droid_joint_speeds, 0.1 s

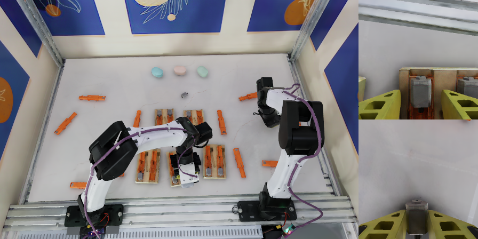R joints -3 110 68 -39 24 71, 363 -399 15, 11 -41 -90, -97 -25 0, 19. L joints -60 118 85 -64 19 114, 129 -25 31, -34 -5 -94, -15 99 0, 35. Camera -178 -4 954, 51 0 -86, -3 -100 -2

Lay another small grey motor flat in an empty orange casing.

[0.01, -0.12, 0.14, -0.26, 0.00, 0.01, 0.90, 0.01, -0.16, 0.17, -0.28, 0.01, 0.00, 0.61]
